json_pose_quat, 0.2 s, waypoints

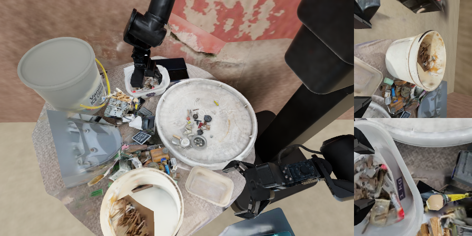R 414 -365 46, -9 -4 -100, 88 -47 -6, 80. L 350 210 179, 79 -17 -59, -18 -98 4, 107. Camera 518 268 780, -18 -48 -86, -94 35 0
{"right": {"position": [0.414, -0.365, 0.046], "rotation": [0.005, -0.857, -0.513, 0.049], "gripper": 0.080}, "left": {"position": [0.350, 0.210, 0.179], "rotation": [0.057, 0.888, -0.074, 0.451], "gripper": 0.107}}

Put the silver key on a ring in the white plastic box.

{"right": {"position": [0.414, -0.362, 0.053], "rotation": [0.006, -0.857, -0.513, 0.049]}}
